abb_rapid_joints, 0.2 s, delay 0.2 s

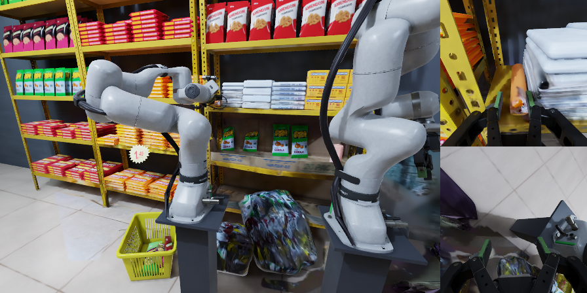R joints -49 -14 0 -157 -26 120 104, 131 -578 682, -50 -1 -87, -64 68 36, 82. L joints -57 -72 70 -154 150 152 -87, 527 342 944, 98 -7 -16, -8 -100 0, 47. Camera -731 19 1032, 93 22 -29, 23 -97 -1
T_ROB_R: MoveAbsJ [-48.7,-14.1,0.1,-157.0,-26.4,120.0,104.2], vmax, fine, tool0;
T_ROB_R: g_MoveTo 82.4;
T_ROB_L: MoveAbsJ [-57.2,-72.1,70.4,-154.1,149.8,152.3,-87.3], vmax, fine, tool0;
T_ROB_L: g_MoveTo 46.5;

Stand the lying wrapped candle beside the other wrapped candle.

T_ROB_R: g_MoveTo 82.3;
T_ROB_L: MoveAbsJ [-58.6,-73.9,72.4,-153.7,150.4,151.7,-85.3], vmax, fine, tool0;
T_ROB_L: g_MoveTo 46.0;
